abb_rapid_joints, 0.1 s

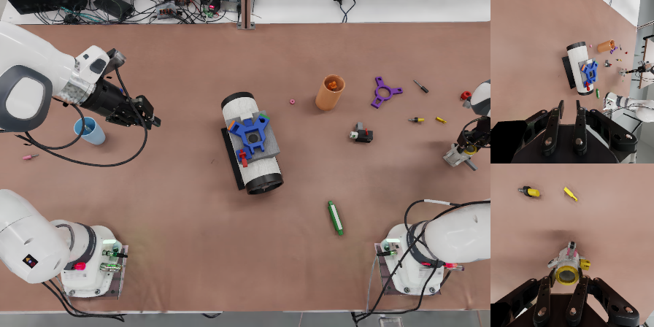R joints 12 4 -46 -146 -8 137 -30, 315 -768 95, -26 -2 -97, 7 -100 0, 48. L joints -41 -47 9 -155 -25 125 -21, 276 256 372, 0 -53 -85, 1 -85 53, 27. Camera -87 14 1038, 35 0 -94, -1 -100 0
T_ROB_R: MoveAbsJ [12.3,3.6,-45.7,-146.5,-7.8,137.2,-30.0], vmax, fine, tool0;
T_ROB_R: g_MoveTo 47.7;
T_ROB_L: MoveAbsJ [-41.0,-46.7,8.8,-155.1,-25.3,124.9,-21.3], vmax, fine, tool0;
T_ROB_L: g_MoveTo 27.2;

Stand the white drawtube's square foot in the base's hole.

T_ROB_R: MoveAbsJ [12.5,2.6,-45.9,-146.6,-8.8,136.5,-29.3], vmax, fine, tool0;
T_ROB_R: g_MoveTo 7.2;
T_ROB_L: g_MoveTo 27.5;
